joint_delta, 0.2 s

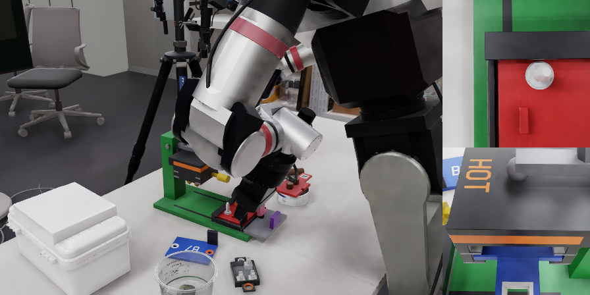R joints -52 -42 54 -63 57 -53 -12, 351 -54 143, -7 81 -58, 100 9 0, 40. L joints -32 29 -80 -109 -10 83 -6, 177 73 64, 41 2 -91, 8 -100 1, 36. Camera -308 795 590, 56 -73 -39, -79 -61 0

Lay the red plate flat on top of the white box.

R500500500500500500500501 L499485496540489484495501
